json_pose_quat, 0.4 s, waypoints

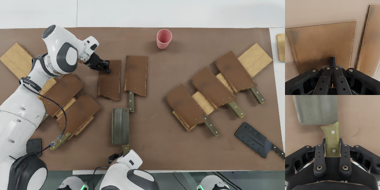R 240 78 68, 10 0 -99, -6 -100 -1, 34. L 671 180 24, -20 -45 -87, -1 -88 47, 0. Camera 436 -8 860, 12 0 -99, -1 -100 0
{"right": {"position": [0.240, 0.078, 0.068], "rotation": [0.003, -0.998, 0.030, -0.051], "gripper": 0.034}, "left": {"position": [0.671, 0.180, 0.024], "rotation": [0.238, 0.966, -0.030, -0.097], "gripper": 0.000}}

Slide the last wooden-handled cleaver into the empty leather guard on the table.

{"right": {"position": [0.248, 0.116, 0.050], "rotation": [-0.001, -0.998, 0.043, -0.046], "gripper": 0.000}, "left": {"position": [0.673, 0.179, 0.015], "rotation": [0.239, 0.966, -0.027, -0.093]}}
